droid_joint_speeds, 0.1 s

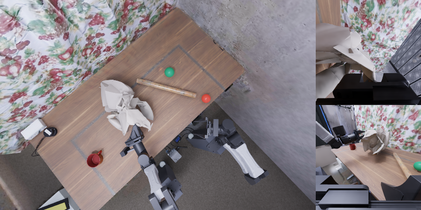R joints -11 14 16 -22 -51 -16, 191 -160 132, 73 65 -21, 66 -75 0, 74. L joints -14 97 38 71 2 -106, 441 93 251, 94 -26 21, -12 31 94, 13. Camera 312 47 1230, 13 -12 -98, -69 -73 0

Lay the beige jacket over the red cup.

[0.79, -0.21, -0.19, 0.49, 0.98, 0.71, 0.00, 0.01, -0.17, 0.20, -0.49, 0.01, 0.01, 1.00]
